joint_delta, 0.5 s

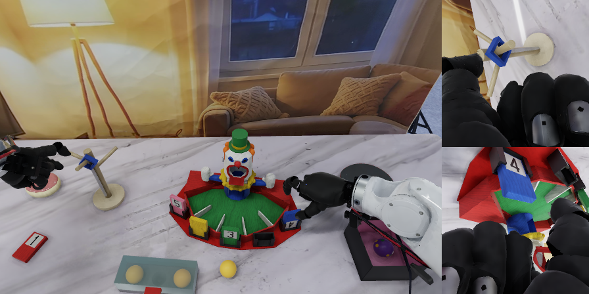R joints -70 -42 54 -81 -31 -31 13, 488 -190 110, -10 48 -87, -98 -20 0, 52, tips -68 -99 192, -56 -165 206, -50 -116 104, -25 -109 113, -14 -106 107. L joints 23 -16 -9 -96 -95 42 32, 533 370 217, 67 -58 -46, 2 63 -77, 41, tips -27 111 211, -13 153 213, -23 116 122, -2 109 119, 11 106 111. Camera 82 -8 695, 72 1 -69, 0 -100 -1

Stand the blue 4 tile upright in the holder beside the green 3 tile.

R496459481562440489443475t511489499i512518494 L500500500500500500500503t500500500
